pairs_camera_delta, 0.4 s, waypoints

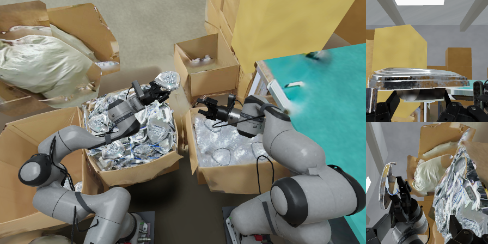R 78 -86 1016, -88 -32 35, 13 55 82, 88. L -65 -197 1007, 87 -49 -2, 41 75 -52, 68. Camera 1551, -3 -54 -84

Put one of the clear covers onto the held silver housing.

R: position x=+48 y=+97 z=+75 rotation rx=-2.4 ry=-4.9 rz=-30.2 grip=+1 | L: position x=-1 y=-1 z=+0 rotation rx=+0.1 ry=-0.1 rz=-0.2 grip=-40
